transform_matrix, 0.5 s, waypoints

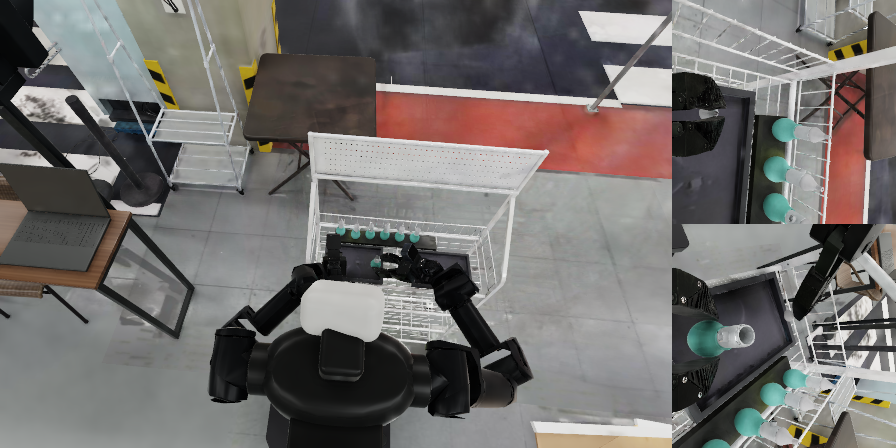R 449 -122 103, 35 74 -58, 91 -42 0, 37. L 481 39 102, 68 6 -73, 9 -100 0, 6. Camera -101 12 1335, 50 2 -87, 7 -100 2
right matrix: 0.246 0.905 0.346 0.449 0.528 -0.425 0.736 -0.122 0.813 0.002 -0.582 0.103; gripper: 0.037
left matrix: 0.730 0.085 0.678 0.481 0.065 -0.996 0.056 0.039 0.680 0.003 -0.733 0.102; gripper: 0.006

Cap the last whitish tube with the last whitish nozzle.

right matrix: 0.245 0.905 0.346 0.449 0.528 -0.425 0.736 -0.122 0.813 0.002 -0.582 0.103; gripper: 0.000
left matrix: 0.637 -0.215 0.740 0.475 -0.099 -0.975 -0.199 0.005 0.765 0.053 -0.642 0.200; gripper: 0.000
